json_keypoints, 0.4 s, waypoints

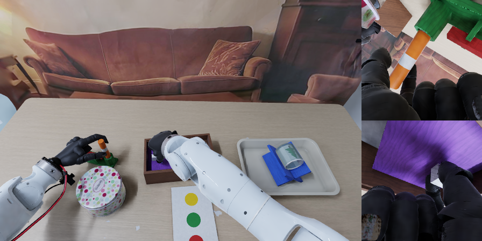R 509 69 53, -13 49 -86, -99 -13 8, 12, tips 13 -136 185, 8 -159 187, -6 -136 119, 4 -134 105, 26 -135 103. L 520 249 98, 7 -99 -11, 100 7 6, 38, tips 11 129 194, 16 178 192, -1 143 106, 14 142 90, 39 133 86. Camera 89 -14 686, 69 0 -73, -1 -100 -1
{"right": {"points": [525.6, 9.9, 156.5, 525.5, 70.7, 51.8, 493.4, 66.3, 54.3], "thumb": [13.2, -136.4, 185.2], "index": [8.4, -158.9, 186.7], "middle": [-5.7, -135.8, 118.8], "ring": [4.1, -134.5, 105.0], "little": [25.6, -135.4, 102.9]}, "left": {"points": [511.3, 368.3, 111.4, 548.8, 251.3, 100.1, 491.5, 247.4, 96.5], "thumb": [10.6, 128.8, 194.1], "index": [15.7, 177.7, 191.6], "middle": [-1.5, 142.7, 106.0], "ring": [14.2, 142.4, 90.1], "little": [39.5, 133.1, 85.9]}}

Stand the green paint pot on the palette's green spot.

{"right": {"points": [526.8, 7.0, 204.8, 521.0, 67.2, 100.6, 501.2, 64.5, 102.1], "thumb": [12.7, -135.7, 185.7], "index": [8.2, -159.6, 187.2]}, "left": {"points": [511.1, 368.3, 111.3, 550.0, 251.4, 100.2, 490.2, 247.3, 96.3], "thumb": [10.8, 129.0, 194.0], "index": [15.9, 177.5, 191.5], "little": [39.4, 133.2, 85.8]}}
